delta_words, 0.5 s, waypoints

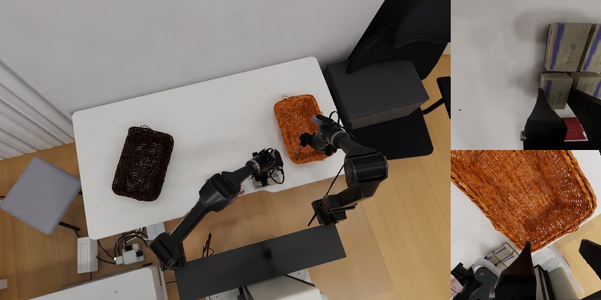R 351 1260 398, 1 100 5, 93 1 -38, 71. L 139 1396 327, -5 100 1, 28 2 -96, 36. Camera 1428, 0 96 29, 100 0 0

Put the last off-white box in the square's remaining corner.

R right 0 open 1 L left 1 up 4 near 1 tipaway 0 open 15
